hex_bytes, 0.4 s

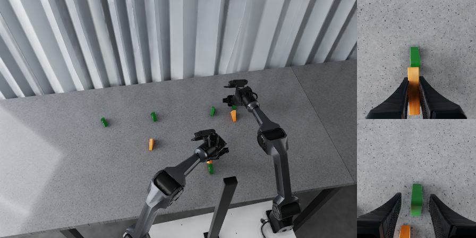R 284 1170 984, -4 85 52, 100 0 6, 39. L 132 1146 649, -4 96 27, 98 -1 19, 13. Camera 1206, 0 80 60, 100 0 0

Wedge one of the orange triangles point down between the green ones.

7E780083080080080098B7F18098248247FF808E6F
